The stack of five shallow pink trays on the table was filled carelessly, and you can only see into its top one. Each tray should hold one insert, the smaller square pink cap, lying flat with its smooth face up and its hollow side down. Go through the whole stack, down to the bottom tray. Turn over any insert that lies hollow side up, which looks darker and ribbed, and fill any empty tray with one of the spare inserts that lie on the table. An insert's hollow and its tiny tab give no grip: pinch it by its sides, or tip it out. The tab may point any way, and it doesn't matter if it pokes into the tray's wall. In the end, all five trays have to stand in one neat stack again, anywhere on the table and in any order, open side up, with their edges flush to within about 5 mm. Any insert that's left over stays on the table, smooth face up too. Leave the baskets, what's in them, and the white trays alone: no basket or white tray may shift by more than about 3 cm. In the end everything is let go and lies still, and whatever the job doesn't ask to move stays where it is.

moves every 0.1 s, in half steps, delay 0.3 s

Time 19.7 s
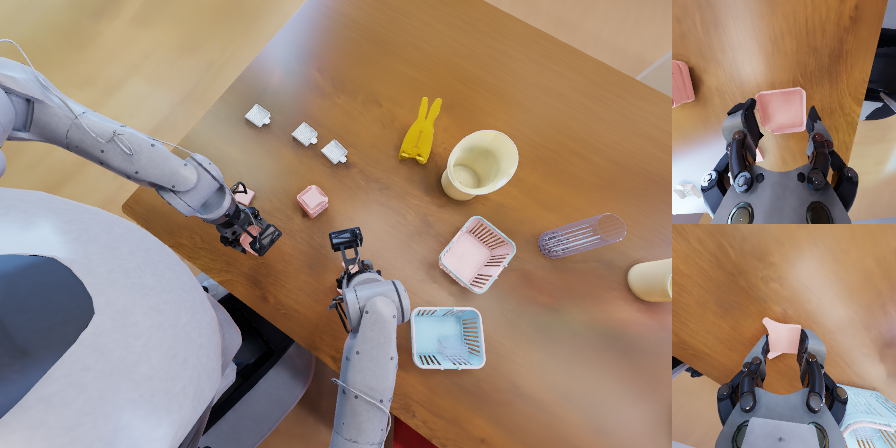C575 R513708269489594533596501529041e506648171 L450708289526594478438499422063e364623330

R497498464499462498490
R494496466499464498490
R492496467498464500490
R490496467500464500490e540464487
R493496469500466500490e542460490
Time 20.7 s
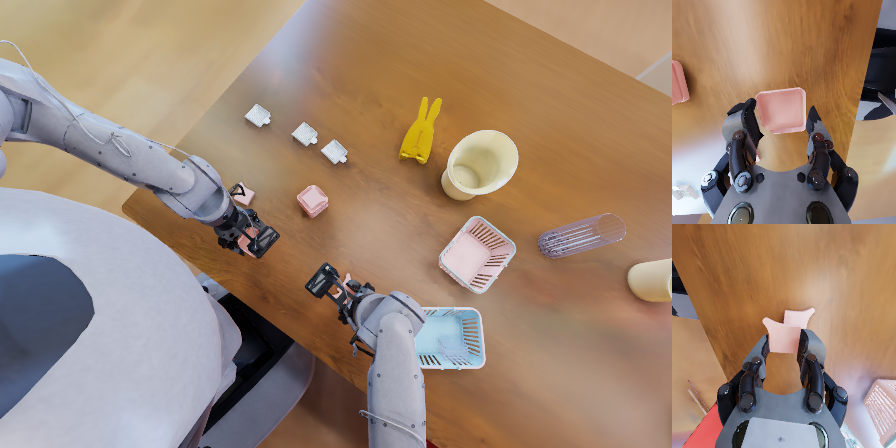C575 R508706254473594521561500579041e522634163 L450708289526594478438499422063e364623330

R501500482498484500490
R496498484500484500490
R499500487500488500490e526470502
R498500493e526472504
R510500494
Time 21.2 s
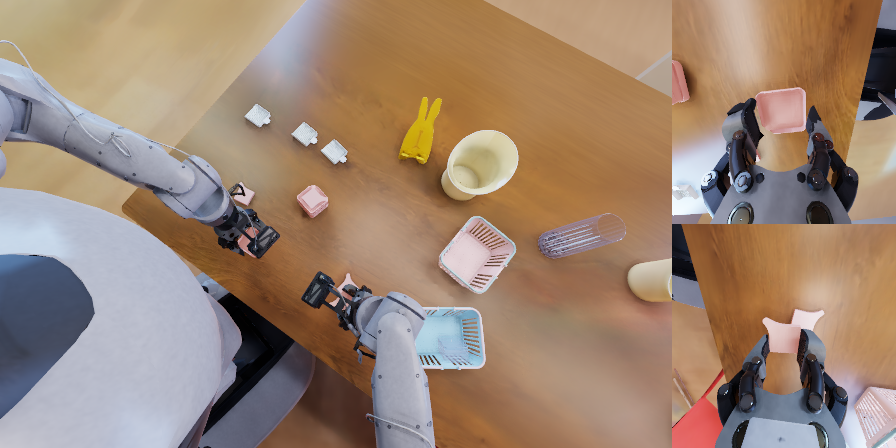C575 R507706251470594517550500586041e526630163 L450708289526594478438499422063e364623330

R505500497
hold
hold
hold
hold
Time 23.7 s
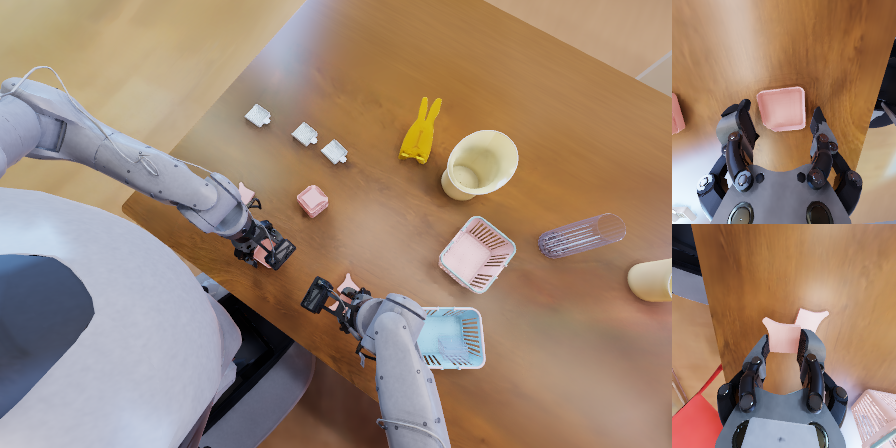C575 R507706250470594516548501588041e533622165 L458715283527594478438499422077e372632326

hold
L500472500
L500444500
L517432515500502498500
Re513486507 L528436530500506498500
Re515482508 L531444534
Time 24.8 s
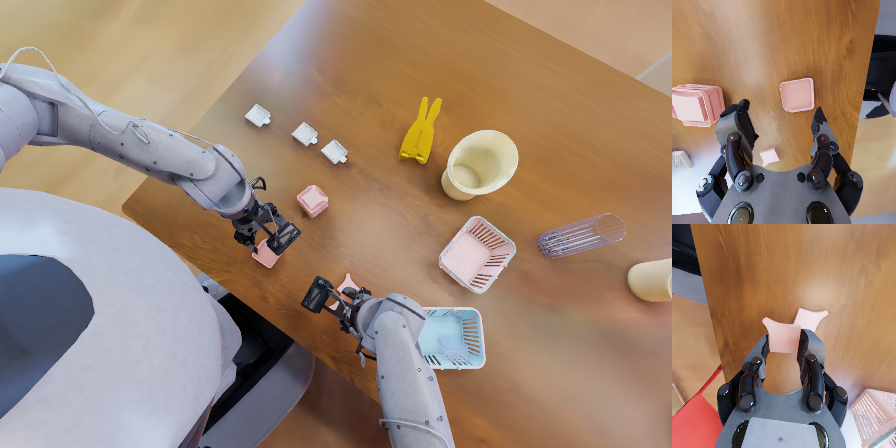C575 R507706251470594516548500588041e534621167 L464700293524594476433498426077e375628331

R455498530e512504536 L550490562500506498500
R452496535 L549490560500506500500
R443498539 L549490560500508500500
R436498542 L549490560500508498500
R434498541 L541490550500506498505
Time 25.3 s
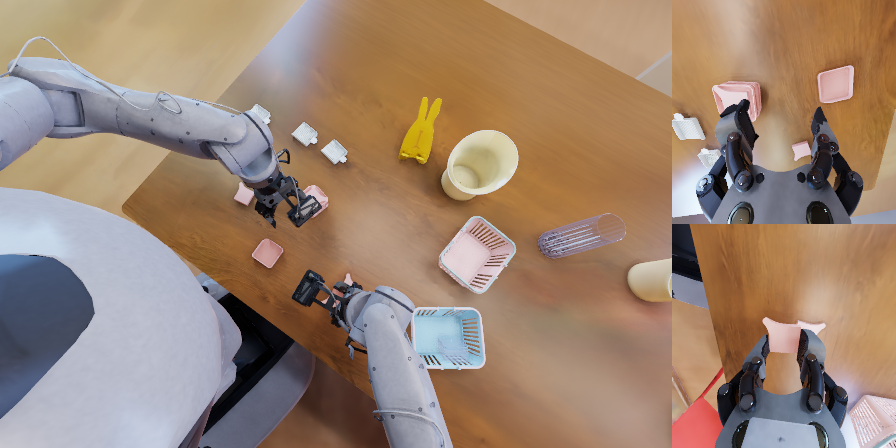C575 R500706255470594516549501587041e535623172 L474699308522594475427499431077e383627334

R430500540 L533492539500504498505
R435500537 L529492532500504498500
R435500537 L518494519e519480515
R434500541 L509496506e510476517
R435502537
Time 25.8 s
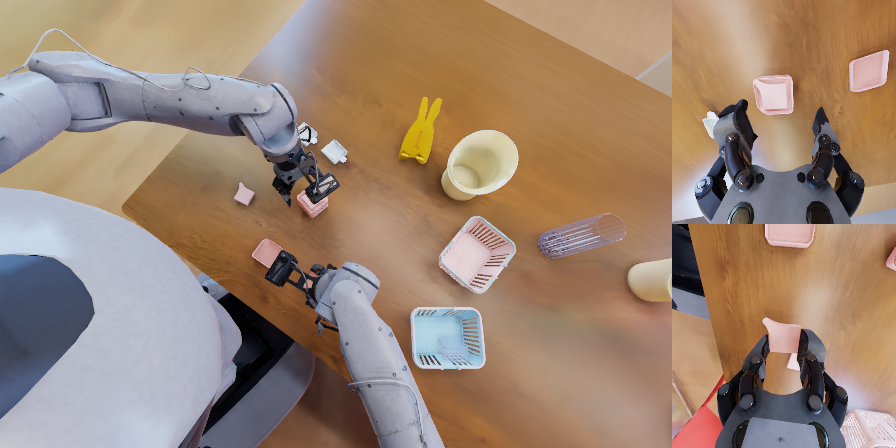C575 R485706265470594516549500587041e533630183 L483697319521594474423499436081e391625336

R437502536
R445502531
R452500527 Le505482512
R462500521 Le507478514
R474502514 L499500504
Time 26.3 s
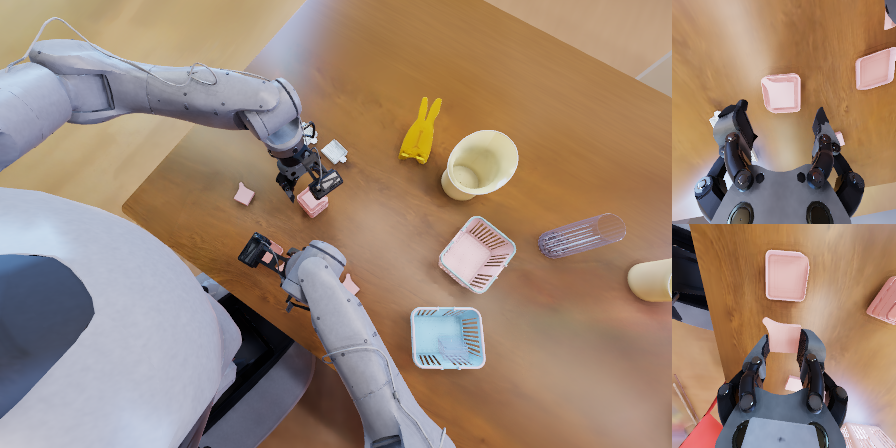C575 R471706274470594517549500587041e528636194 L484697320521594474423500436081e393622339

R479502511
R482502508
R482502508
R486502507 Le507480512
R488502507 Le507478514
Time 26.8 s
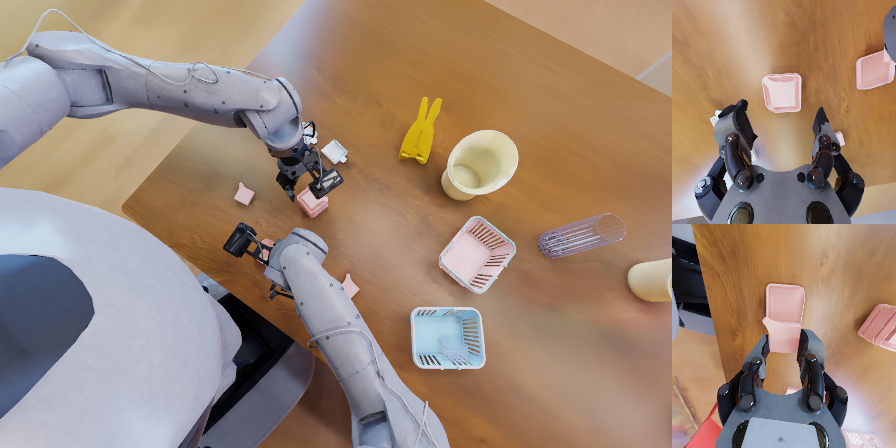C575 R465706279469594517549501587041e524639201 L484697320521594474423500436081e394620340

R488502507 L499500504
R486504507
R491504504e504492517
R496502501e509490513
Le504486507
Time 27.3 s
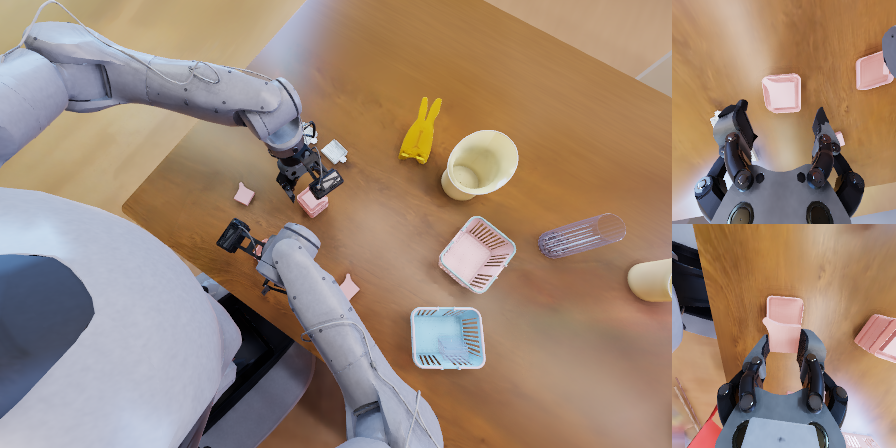C575 R461706281469594516549501587041e523640203 L484697320522594474423500436081e395618341

Le504488507
hold
hold
hold
hold
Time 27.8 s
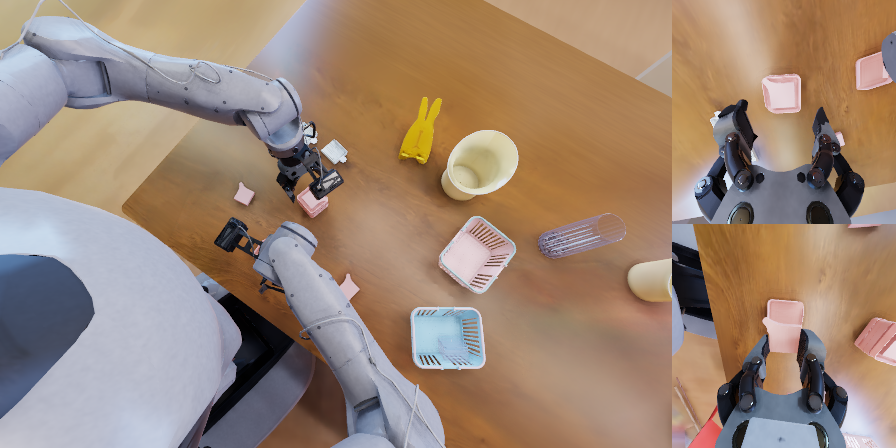C575 R461706281469594516548501588041e523639205 L484697320522594474423500436081e395617342

hold
hold
R488516505 L503514497
R476530513500502500490 L506528493500502500500
R475532510 L505538487500506502500
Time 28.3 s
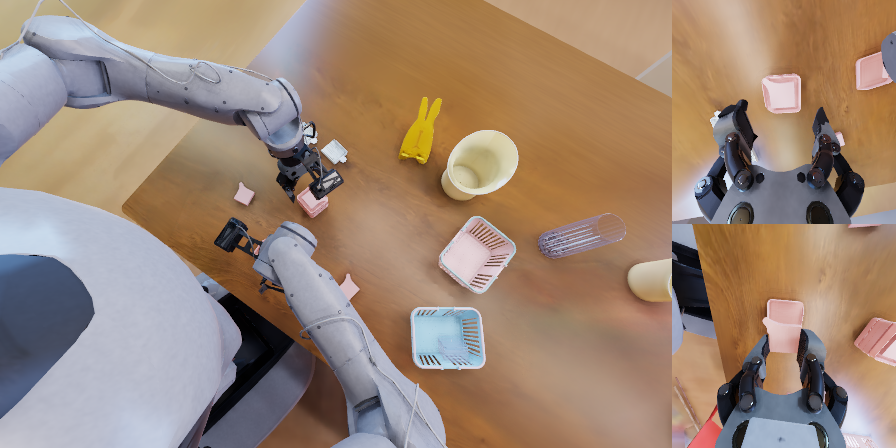C575 R461706281470594516548501588041e523639206 L484697320522594474423500436081e396617342

R480528505 L505540487500506502500
R491524502 L505536489
R494522499 L505532489500504500500e519500497
R497514497 L502520490e514496501
R497506497 L500506498
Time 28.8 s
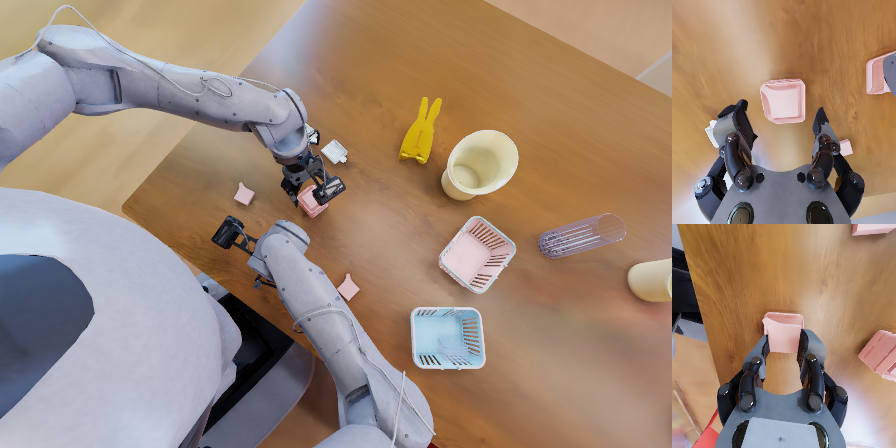C575 R457712283470594517549500587041e520641208 L486705319521594474422500438081e398619340

R499502498500500500514 L502500499500500500466
R499502498500500500510 L502500499500500500466
R499502498500500500507 L502500499500500500477
L500500498500500500486
L500500500500500500486
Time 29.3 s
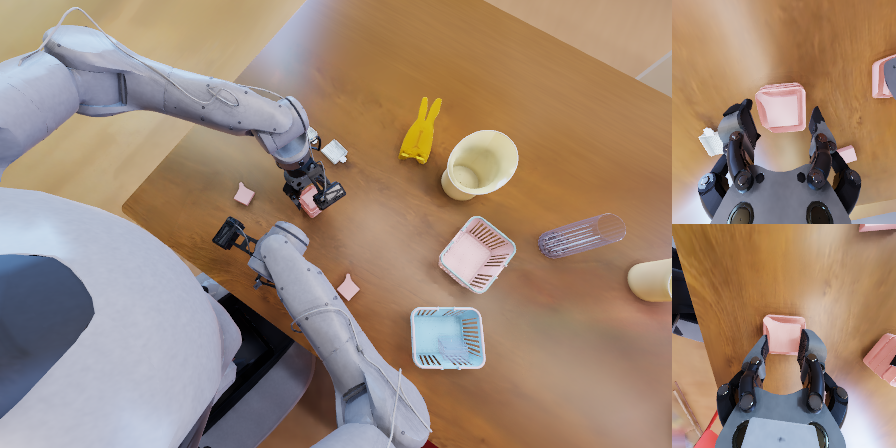C575 R457714283470594517549501587050e519641208 L486707318520594473421500439063e400619340

L500500500500500500486
R509472496
R518444492
R543448486502502500500
R562470476504504501500
R572482467501506502500 Le508484508
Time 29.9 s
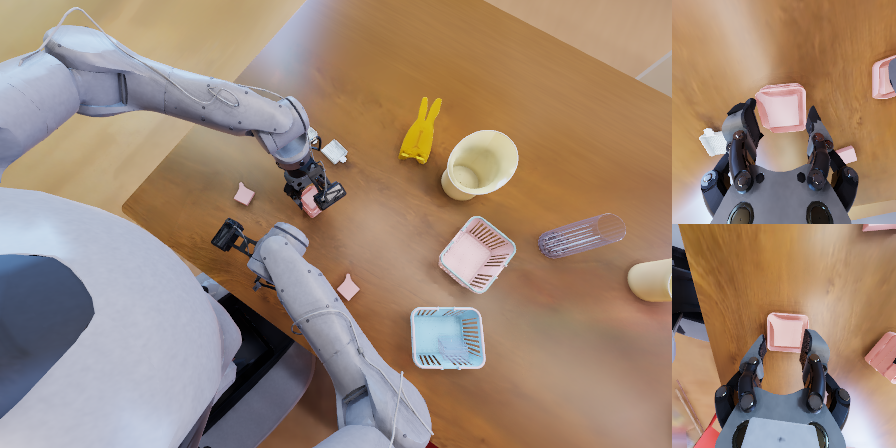C575 R458709282469594516549501587050e521640205 L486707318520594473421500439063e400619340

R551488478 Le508482510
R552490480500504500505
R558486473502502500505
R574486469502504500500
R553490478
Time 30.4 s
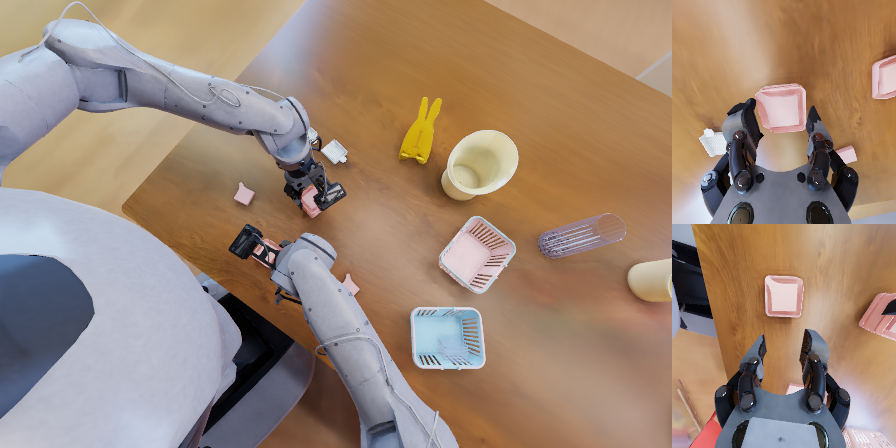C575 R470704276467593518551501586051e529635195 L487707318520594473421500439063e401617341

R553490478
R556486473501504502500 Le508484508
R574486469502506500500e513472439 Le510482509
R553492476e506482458
R549492477500504500506 L499484498
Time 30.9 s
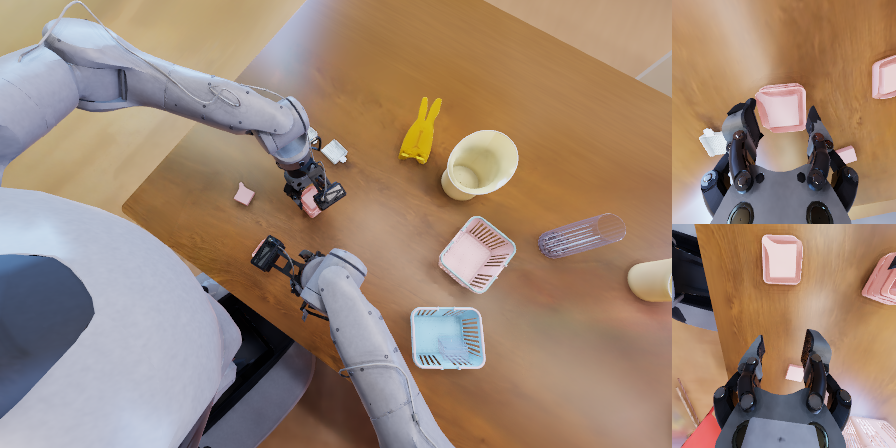C575 R483701269466592520553501585055e534629185 L487707317521594473421500439063e401617342

R555490471501504502506 L495472495
R572488467 L496464493
R553490476 L499474496
R555490479500504498500 L482486483500496500490
R560488474502504500500 L463494468500492500490
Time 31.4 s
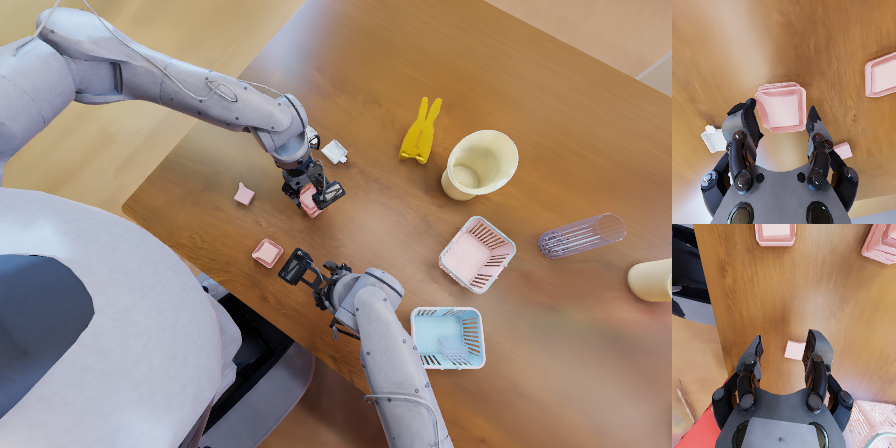C575 R497699262465591521555501584060e536622174 L485703317520594473421499439063e400614343

R576488468502506500500 L451496457498492500490
R555492479 L463500468
R548492481500504498505 L459504465498494501490
R546488481502502500505 L449508456500490502490
R553490478 L442510450498492501490
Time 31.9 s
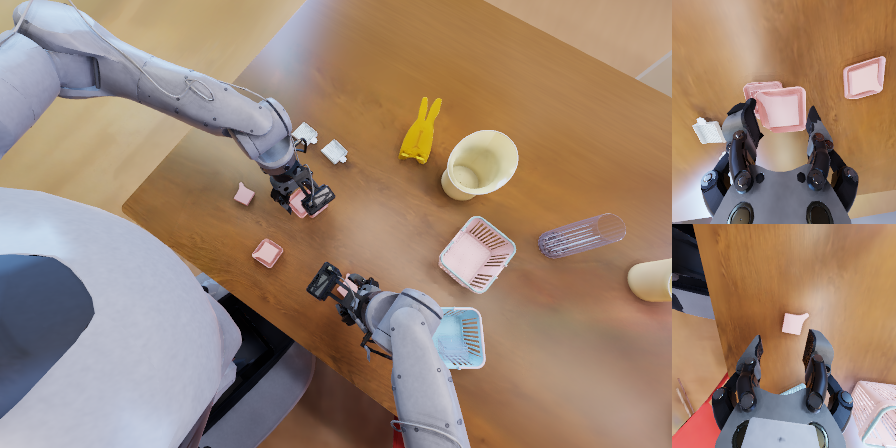C575 R510697255465591523557501582060e537615165 L478701311522594474424500435063e392613344

R534494488e506476491 L442510450498492501490
R515498498e508482502 L442510450498490501490
R506498501 L442510450498492501490
R506498501 L446510453498494501490
R504500501 L453508459498494501490
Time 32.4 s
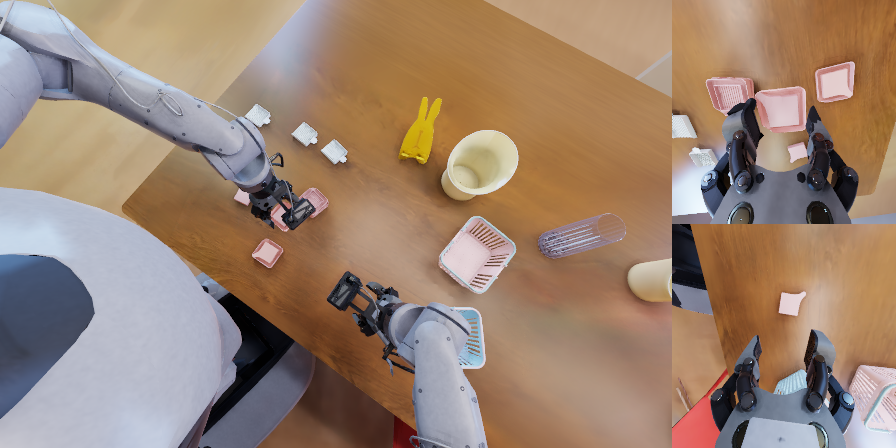C575 R517695252465590524558501582065e537611162 L467702302525594477431500428063e384613343

L458506463498494501490
L464506470e474506489
Re507486504 L473504477498496501490e482506491
Re509484506 L481504479
R504498499 L484502482
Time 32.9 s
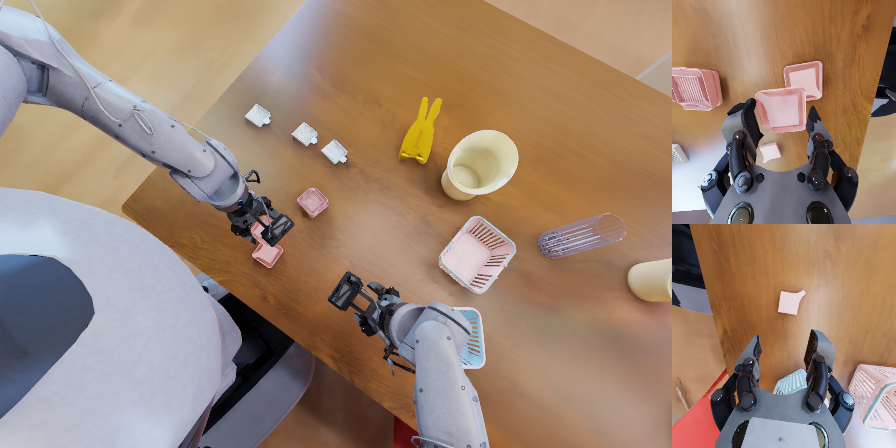C575 R518695252465591524558500582065e538610162 L456704294525594478435500424063e376613342

L482504483498498500490
L485504486
L485504484498498501490
L485502484
L485502484500498500490
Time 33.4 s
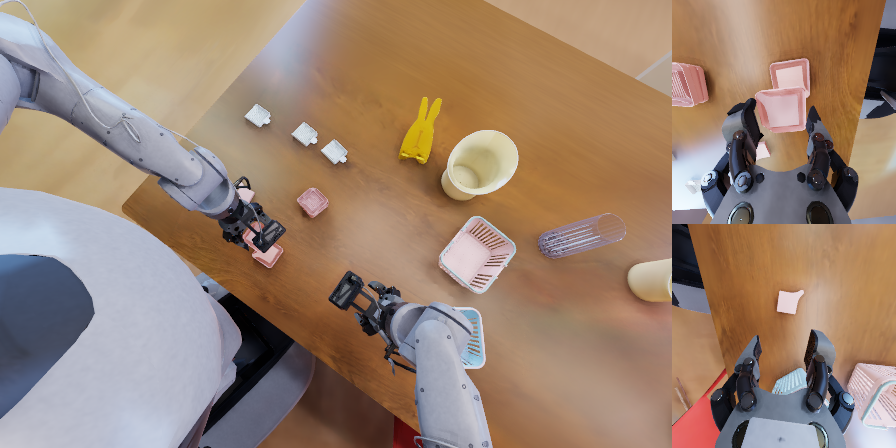C575 R518695252465591524558500582065e539609163 L453704291526594479437500423063e373614340

L488502489
Re507488506 L492502490
Re507488506 L495502495
L498500493
L498500493
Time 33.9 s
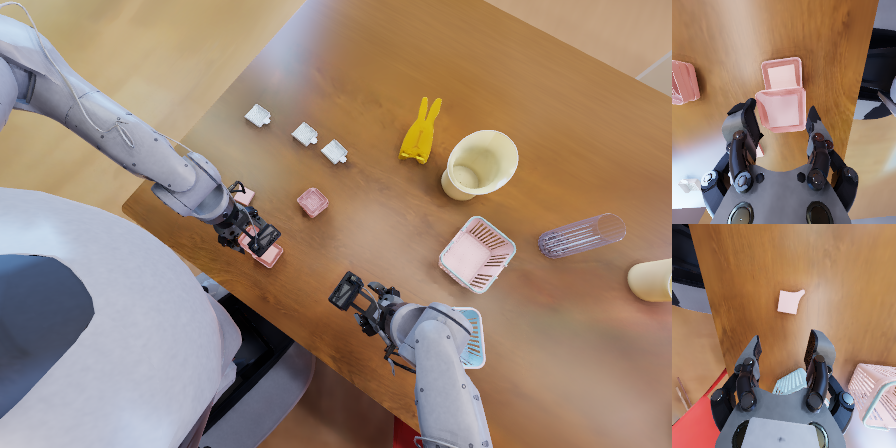C575 R518695252465590524558500581065e539608163 L451705289526594479438500422063e372614340

L498500493
L499500496
hold
hold
hold
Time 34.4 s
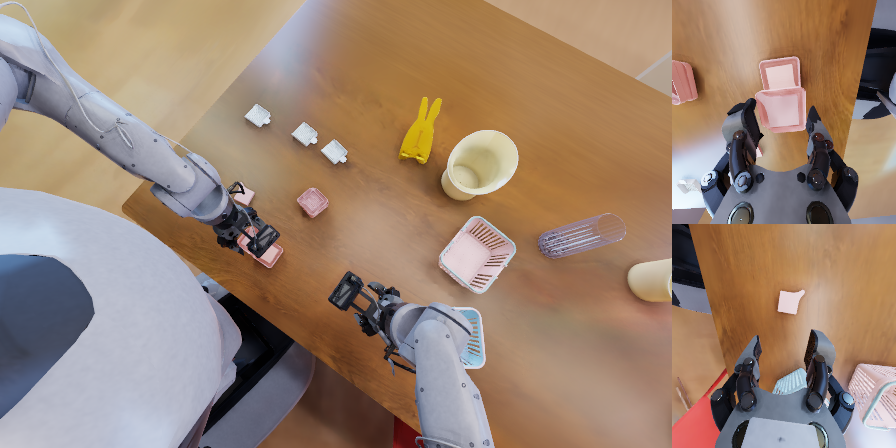C575 R518695252465591524558500582065e539607163 L450705289526594479438500422063e372614340

hold
L515510491
L527520482
L530526479
L528528480
